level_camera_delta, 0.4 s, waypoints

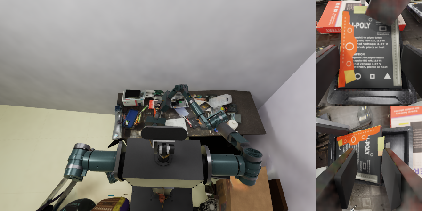R -3 1210 714, -46 89 -8, 12 15 98, 24. L -21 1240 668, 10 54 83, 99 1 -13, 62. Camera 1274, -1 85 53, 100 1 0

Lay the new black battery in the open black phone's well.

R556464494499500500499 L501496501500499500491
